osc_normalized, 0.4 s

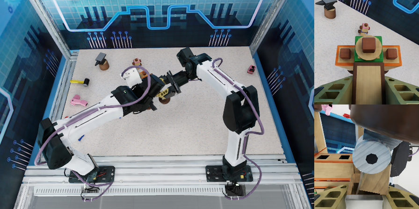R 297 6 234, -32 88 -34, -90 -40 -19, 31. L 320 79 258, 83 10 -55, 32 -89 33, 31. Camera -165 -2 933, 49 1 -87, -1 -100 -2

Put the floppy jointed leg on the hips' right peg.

[0.000, 0.001, -0.002, 0.000, 0.000, 0.000, 0.63, 0.000, 0.000, 0.000, 0.000, 0.000, 0.000, 0.62]
